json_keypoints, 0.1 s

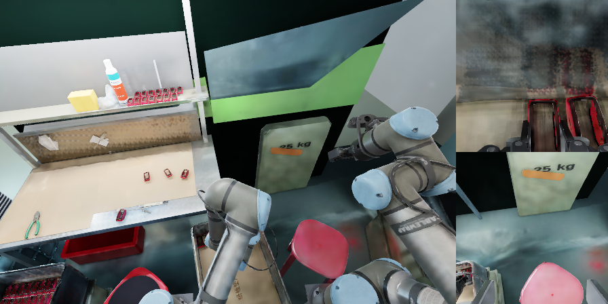R 380 -365 427, 49 -1 -87, -1 -100 1, 88. L 422 -7 -215, 49 9 -87, 18 -98 0, 30. Camera -110 67 987, 71 -2 -71, -6 -100 -3
{"right": {"points": [321.4, -363.2, 531.7, 380.1, -311.0, 426.2, 379.1, -418.6, 427.3]}, "left": {"points": [362.8, -18.0, -111.0, 426.1, -31.4, -215.1, 417.1, 17.5, -214.9]}}

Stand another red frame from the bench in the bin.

{"left": {"points": [363.6, -19.7, -109.9, 425.4, -24.5, -213.8, 419.6, 7.1, -213.8]}}
